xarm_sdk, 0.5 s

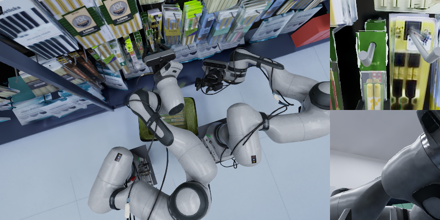R 240 -204 718, -36 68 64, 58 70 -42, 43. L 515 -47 752, 98 0 -21, 0 -100 -1, 22. Camera 98 29 1514, 13 -5 -99, -31 -95 1
right.set_servo_cartesian([240.2, -204.5, 718.5, -33.2, -40.0, -16.8])
right.set_gripper_position(412)
left.set_servo_cartesian([515.1, -47.2, 752.5, -177.9, -78.0, -2.2])
left.set_gripper_position(205)

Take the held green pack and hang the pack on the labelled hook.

right.set_servo_cartesian([239.5, -199.5, 713.1, -34.4, -40.8, -15.4])
right.set_gripper_position(271)
left.set_servo_cartesian([514.5, -47.8, 753.0, -178.2, -78.2, -2.0])
left.set_gripper_position(341)
